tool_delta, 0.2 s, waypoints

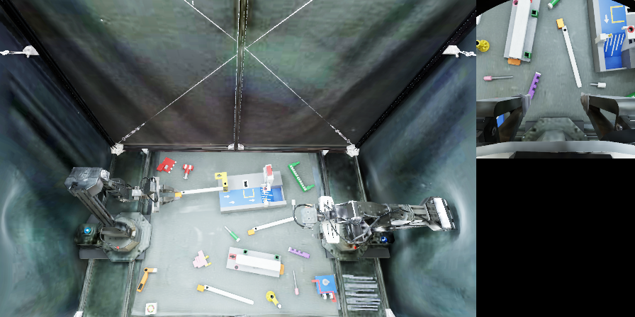R 298 966 205, -29 96 2, -1 -2 100, 62. L -233 1150 372, 96 27 10, -11 1 99, 20. Camera 1219, 3 90 43, 100 -3 0

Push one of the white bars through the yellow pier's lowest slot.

R500500500500500500500 L496501507500500501480
